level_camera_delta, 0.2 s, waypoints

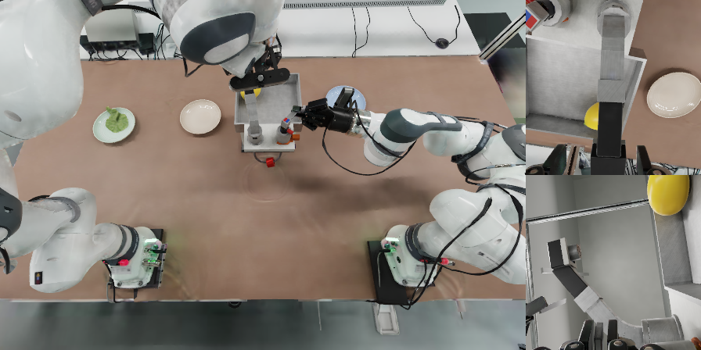R 100 594 439, -98 -8 17, -10 99 -8, 13. L -40 454 462, -8 92 39, -98 1 -22, 58. Camera 937, -1 94 35, 100 1 0

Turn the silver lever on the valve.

R505505492492499505501 L497495490499501502499
